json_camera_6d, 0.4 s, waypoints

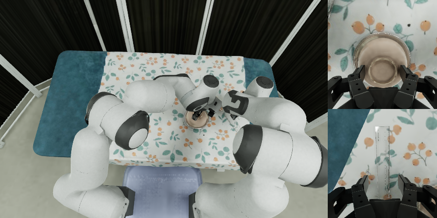R 401 32 1139, 0 42 91, -88 43 -20, 53. L 191 25 1172, -1 43 90, -57 74 -36, 63. Camera 1144, 0 -43 -90
{"right": {"position": [0.401, 0.032, 1.139], "rotation": [0.478, 0.795, -0.373, -0.878, 0.433, -0.203], "gripper": 0.053}, "left": {"position": [0.191, 0.025, 1.172], "rotation": [0.823, 0.518, -0.235, -0.568, 0.739, -0.363], "gripper": 0.063}}

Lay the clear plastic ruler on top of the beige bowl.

{"right": {"position": [0.401, 0.042, 1.157], "rotation": [0.478, 0.796, -0.371, -0.878, 0.433, -0.202], "gripper": 0.053}, "left": {"position": [0.192, 0.020, 1.166], "rotation": [0.825, 0.514, -0.236, -0.565, 0.742, -0.360], "gripper": 0.082}}
